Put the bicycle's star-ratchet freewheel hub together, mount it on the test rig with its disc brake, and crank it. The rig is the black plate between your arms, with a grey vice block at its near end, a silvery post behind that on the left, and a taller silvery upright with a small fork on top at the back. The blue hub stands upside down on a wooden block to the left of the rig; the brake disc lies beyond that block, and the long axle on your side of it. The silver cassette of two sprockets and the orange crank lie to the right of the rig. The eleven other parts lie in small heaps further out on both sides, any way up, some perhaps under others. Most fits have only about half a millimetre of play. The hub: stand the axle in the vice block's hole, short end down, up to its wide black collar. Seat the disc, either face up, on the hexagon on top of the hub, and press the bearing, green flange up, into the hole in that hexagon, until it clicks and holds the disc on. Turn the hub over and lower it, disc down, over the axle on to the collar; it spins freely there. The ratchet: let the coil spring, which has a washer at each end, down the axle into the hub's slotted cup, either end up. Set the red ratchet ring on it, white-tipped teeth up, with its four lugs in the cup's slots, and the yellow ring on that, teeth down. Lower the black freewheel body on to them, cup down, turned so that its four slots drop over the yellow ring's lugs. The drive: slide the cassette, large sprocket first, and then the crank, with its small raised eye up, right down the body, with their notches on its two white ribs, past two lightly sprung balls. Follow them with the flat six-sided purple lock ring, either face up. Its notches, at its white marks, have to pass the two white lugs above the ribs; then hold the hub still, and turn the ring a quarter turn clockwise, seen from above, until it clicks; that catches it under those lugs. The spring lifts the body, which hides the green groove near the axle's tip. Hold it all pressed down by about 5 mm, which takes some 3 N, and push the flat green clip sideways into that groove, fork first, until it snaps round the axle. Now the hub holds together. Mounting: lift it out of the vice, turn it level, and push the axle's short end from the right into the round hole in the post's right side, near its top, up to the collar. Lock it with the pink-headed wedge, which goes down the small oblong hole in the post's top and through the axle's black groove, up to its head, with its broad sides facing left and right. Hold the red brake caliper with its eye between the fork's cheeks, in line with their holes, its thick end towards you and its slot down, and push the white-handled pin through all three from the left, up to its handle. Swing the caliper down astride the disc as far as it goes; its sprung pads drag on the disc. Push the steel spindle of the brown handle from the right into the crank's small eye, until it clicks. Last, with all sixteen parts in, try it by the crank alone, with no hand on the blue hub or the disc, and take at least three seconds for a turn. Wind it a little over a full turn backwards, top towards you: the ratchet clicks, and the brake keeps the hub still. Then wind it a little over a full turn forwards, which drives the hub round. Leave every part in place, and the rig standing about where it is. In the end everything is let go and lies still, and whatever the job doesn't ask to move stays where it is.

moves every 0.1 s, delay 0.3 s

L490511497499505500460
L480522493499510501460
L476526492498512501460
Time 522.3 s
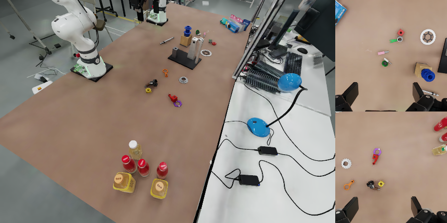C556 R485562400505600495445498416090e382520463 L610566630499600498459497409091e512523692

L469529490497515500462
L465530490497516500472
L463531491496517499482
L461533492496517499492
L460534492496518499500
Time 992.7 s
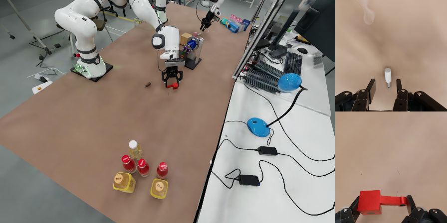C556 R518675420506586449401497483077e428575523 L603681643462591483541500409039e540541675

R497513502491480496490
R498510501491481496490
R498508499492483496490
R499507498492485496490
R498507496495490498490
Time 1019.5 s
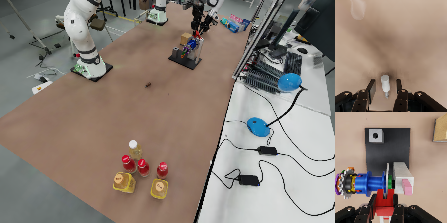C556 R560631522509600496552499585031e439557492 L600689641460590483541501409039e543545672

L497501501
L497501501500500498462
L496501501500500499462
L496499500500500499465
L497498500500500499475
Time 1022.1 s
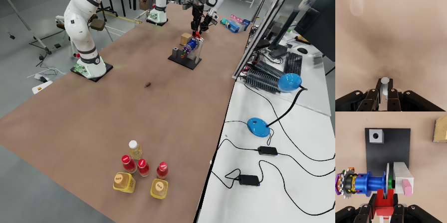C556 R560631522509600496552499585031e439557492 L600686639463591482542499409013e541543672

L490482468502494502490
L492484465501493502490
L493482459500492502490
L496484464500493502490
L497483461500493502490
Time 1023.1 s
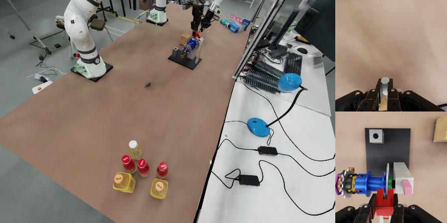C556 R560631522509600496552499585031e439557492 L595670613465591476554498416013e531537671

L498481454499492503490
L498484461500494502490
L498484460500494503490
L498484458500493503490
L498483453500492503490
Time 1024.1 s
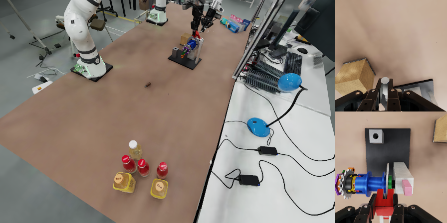C556 R560631522508600496552499585031e439557492 L590657585468589469566497425013e527537667

L501491457501494503490
L501491455501493503490
L501489451500493503490
L501491458500494503490
L501491457500494503490
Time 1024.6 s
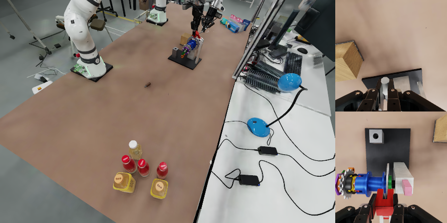C556 R560631522508600496552499585031e439557492 L588651571469589465571498430013e526538664

L502490455500493503490
L502489453500493503490
L501489450500493503490
L500489450500493503490
L501493457500494503490
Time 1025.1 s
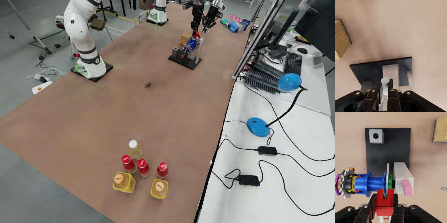C556 R560631522508600496552499585031e439557492 L586645557471588462576498435013e526541659

L500496461501494503490
L500498466501495503490
L500499469501495503490
L500500473500496503490
L501501476500496503490
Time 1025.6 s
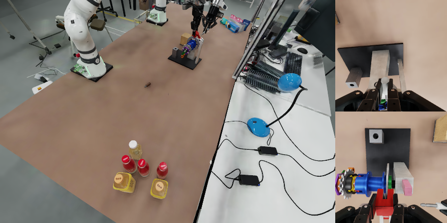C556 R560631522508600496552499585031e439557492 L584640543472587459581498441013e526544655

L502503482501497502490
L502504484501498502490
L501504485
L500505485
L500505485
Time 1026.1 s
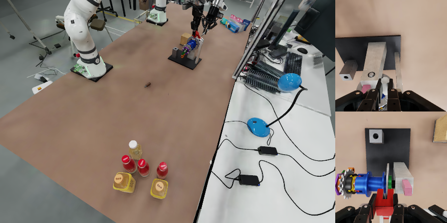C556 R560631522508600496552499585031e439557492 L582638536472586458583499444013e526547652

L499505485
L501505488
L503505490
L504505492
L505505494
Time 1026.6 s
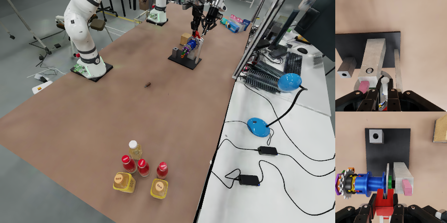C556 R560631522508600496552499585031e439557492 L581638533472586457583499444013e525548651

L505505494
L504504494
L504504495
L504503497
L504502499
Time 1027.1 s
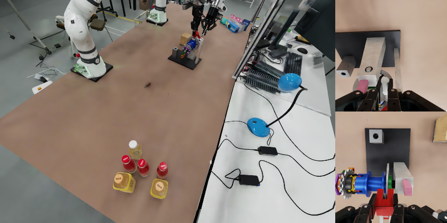C556 R560631522508600496552499585031e439557492 L580639532472586457583499444013e526549650

L503500501
L502499502
L500498502
L499499501
L498499501
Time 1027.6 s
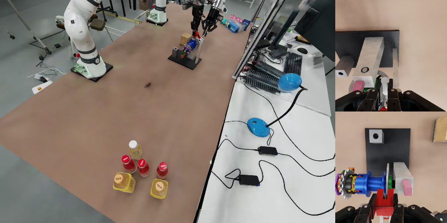C556 R560631522508600496552499585031e439557492 L582640531471586458583501445013e527551649

L498500501
L499500502
L499500502
L499500502
L499500502
L499500502
L498500498
L496500495501498500490
L495500493
L495500492
L497501492
L499501493
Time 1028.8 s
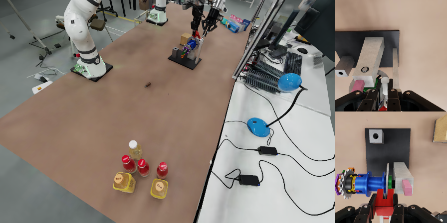C556 R560631522508600496552499585031e439557492 L581640531471586458584501445013e527551649

L500502494
L500502494
L501501493
L501500493
L502498493
L502497493
L501499492
L499502492
L499502492
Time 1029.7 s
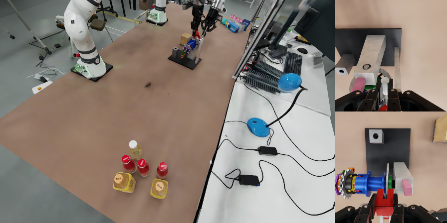C556 R560631522508600496552499585031e439557492 L580639530471586459584502446013e527551648

L499502492
L500502492
L500502492
L500502492
L500502492
L499502492
L499502493
L498501493
L498500494
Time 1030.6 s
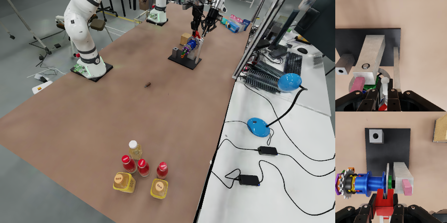C556 R560631522509600496552499585031e439557492 L580639529472587459584502446013e527551648

L499500499
L501500503
L502500505
L502500505
L502500505
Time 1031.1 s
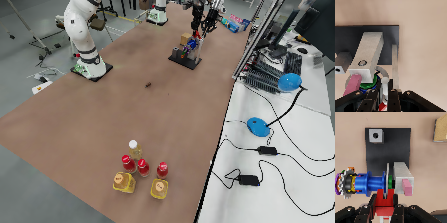C556 R560631522509600496552499585031e439557492 L579640526473587458584500446013e526553647

L502500505
L502500505
L502500505
L502500505
L501500504
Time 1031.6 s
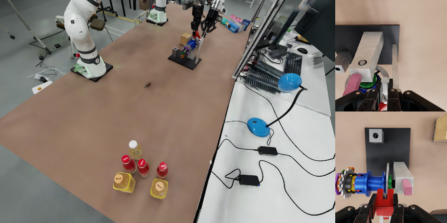C556 R560631522509600496552499585031e439557492 L579640526472586458584501446013e526553647

L501499504
L501499504
L501499503
L500499503
hold
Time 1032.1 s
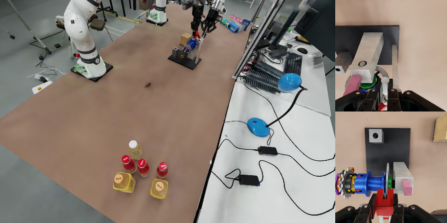C556 R560631522509600496552499585031e439557492 L579640527472586458584501446013e526553647

hold
hold
L498499499
L497499498
L497499498
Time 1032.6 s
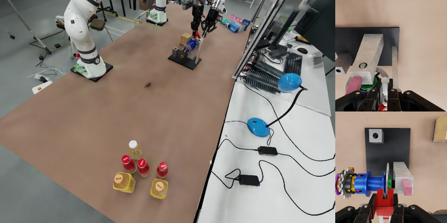C556 R560631522509600496552499585031e439557492 L580640528472587458584501446013e526552647

L496499496
L495499494
L495500493
L494500491
L493500489
L492500487
L490500486
L489500484
L490500485
L491500487
L492500488
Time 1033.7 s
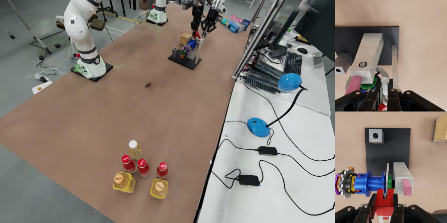C556 R560631522509600496552499585031e439557492 L579640527473586458584500446013e526552647

L492500489
L492500489
L492500489
L492500489
L493500489
L493501489
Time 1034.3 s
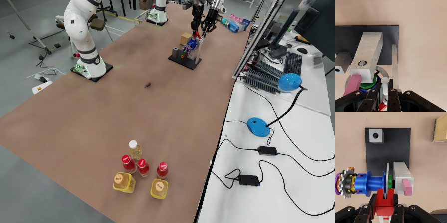C556 R560631522509600496552499585031e439557492 L579640526473587458584500446013e526552647

L493501490
L494501490
L494501491
L494501491
L494501491
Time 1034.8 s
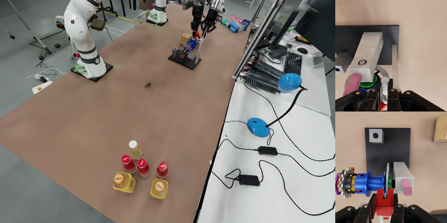C556 R560631522509600496552499585031e439557492 L579640526473587459584500446013e526553646

L494501491
L494501491
L494501491
L494501491
L494501491
L494501491
R500500501 L494501491
R500501501 L494501491
L494501491
L494501491
R501500500 L494501491
L494501491
R502500500 L494501491
R501500500 L494501491
R500500501 L494501491
R499500501 L494501491
R498500502 L494501491
R499500501 L494501491
R500500501 L494501491
L494501491
L494501491
L494501491
L494501491
L494501491
L494501491
L494501491
L494501491
L494501491
L494501491
L494501491
L494501491
L494501491
L493501489
L492501488
L491501486
L490501485499501501490
L490501485
L490501485
L490501485
L490501485
L490501485
L490501485
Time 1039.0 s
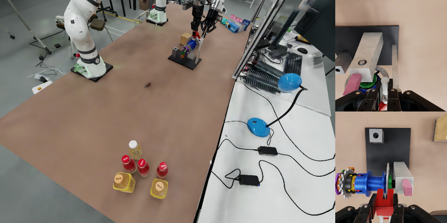C556 R560631522509600496552499585031e439557492 L579639526473587460584500445013e526553646

L490501485
L490501486
L491501487
L493501490
L494501493
L496500494
L497500496
L497500497
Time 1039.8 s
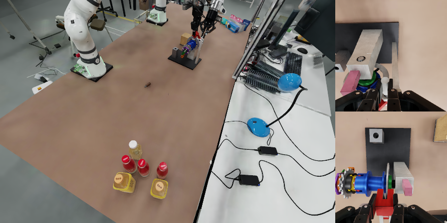C556 R560631522508600496552499585031e439557491 L577640523473587459583500445013e526554645

L497500497
L498500497
L498500497
L498500497
L498500498
L499500499
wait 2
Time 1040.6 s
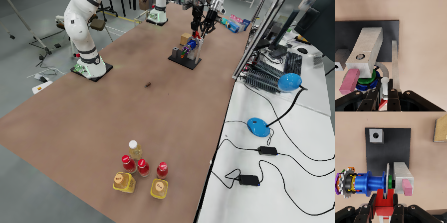C556 R560631522508600496552499585031e439557491 L576640522473587459584500445013e526555645

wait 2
L498500498
L497500496
L496500495
L495500494
L496500495
L496500496
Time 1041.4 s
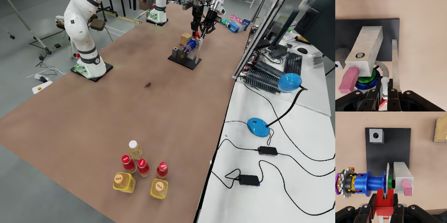C556 R560631522508600496552499585031e439557491 L576640521472587458584501445013e526555644

L497500496
L497500496
L496500496
L497500496
L497500496
L496500496
L497500496
L497500496
L497500496
L497500496
L496500496
L498500498
L500500501
L500500501500501500514
L500500501500501500514
L500500501500501500514
L505501504501500499506
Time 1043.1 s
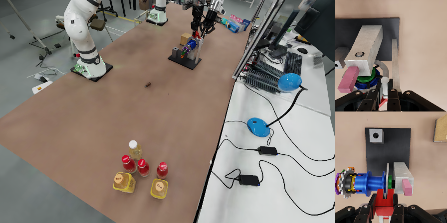C556 R560631522508600496552499585031e439557491 L576640521472587458584501445013e526556644

L510501506
L510501506
L510501506
L510501506
L510501506
L509501505
L507501504
L508488509
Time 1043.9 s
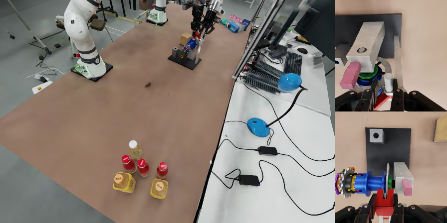C556 R560631521508600496552499585031e439557491 L573639520471586458583501445027e525556644

L510476515
L511463520
L508465520
L505465521501494503500
L501469521501487506500
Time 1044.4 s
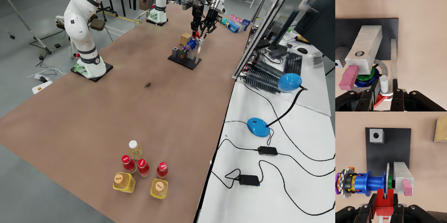C556 R560631521508600496552499585031e439557491 L577637522472586458584500445027e526555645

R499502501497500495490 L494477524502480508500
R498504502494500491490 L487483528502476511500
R498506502492500487490 L479493528501473512500
R497508502491500484490 L474500527500472512500
R497508502492500483490 L470507525500473512500
